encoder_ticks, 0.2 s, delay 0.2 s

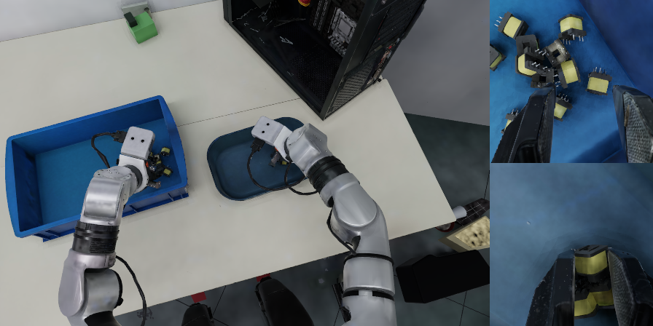R joints -80 -36 76 56 47 42 41, 405 -163 19, 31 19 -93, 70 -71 9, 15. L joints -75 37 -36 33 -42 70 -18, 421 117 78, 48 -27 -84, -48 -87 1, 33. Camera 118 -9 761, 35 -9 -93, -25 -97 0
1133,1639,2917,2681,2583,2526,2509,15,1199,2469,1635,2418,1568,2847,1846,33

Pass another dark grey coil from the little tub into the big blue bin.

1126,1566,2906,2552,2599,2551,2482,0,1173,2501,1645,2407,1545,2876,1795,33
